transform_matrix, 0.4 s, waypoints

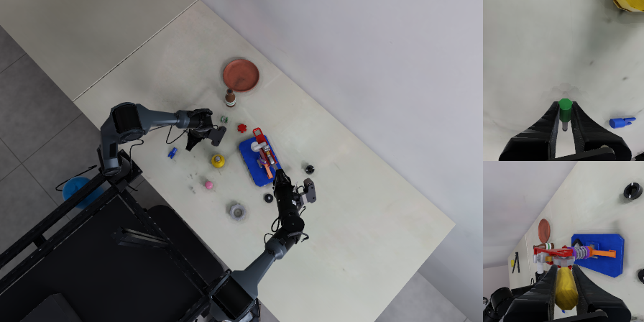R 379 -146 208, 52 65 -55, -19 -54 -82, 18. L 295 207 34, -9 24 -97, -93 -38 -1, 15. Camera 105 -255 1337, 18 20 -96, 73 -68 0
right matrix: 0.833 -0.189 0.520 0.379 -0.530 -0.541 0.653 -0.146 0.158 -0.819 -0.551 0.208; gripper: 0.018
left matrix: 0.364 -0.927 -0.092 0.295 -0.895 -0.375 0.240 0.207 -0.257 -0.005 -0.966 0.034; gripper: 0.015

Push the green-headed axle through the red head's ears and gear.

right matrix: 0.833 -0.189 0.520 0.379 -0.530 -0.541 0.653 -0.146 0.158 -0.820 -0.551 0.208; gripper: 0.000
left matrix: 0.358 -0.929 -0.088 0.296 -0.900 -0.369 0.232 0.206 -0.248 -0.004 -0.969 0.053; gripper: 0.000
